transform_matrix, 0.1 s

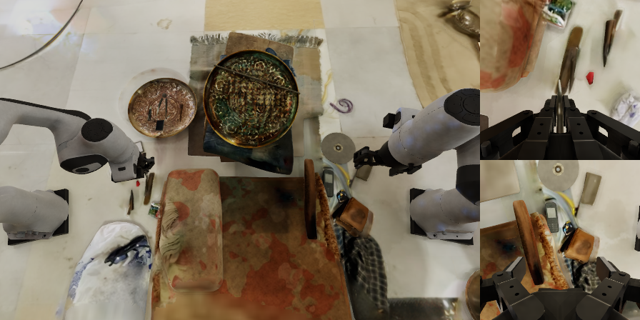R 74 -382 322, 1 1 -100, -23 -97 -1, 85. L 146 343 99, 0 0 -100, -18 98 0, 7. Camera -154 -23 1017, 34 1 -94, 0 -100 -1
right matrix: 0.974 -0.228 0.015 0.074 -0.228 -0.974 0.010 -0.382 0.012 -0.013 -1.000 0.322; gripper: 0.085
left matrix: -0.983 -0.183 0.002 0.146 -0.183 0.983 -0.004 0.343 -0.001 -0.005 -1.000 0.099; gripper: 0.007

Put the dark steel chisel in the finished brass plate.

left matrix: -0.990 -0.139 0.001 0.211 -0.139 0.990 -0.001 0.329 -0.001 -0.002 -1.000 0.101; gripper: 0.000
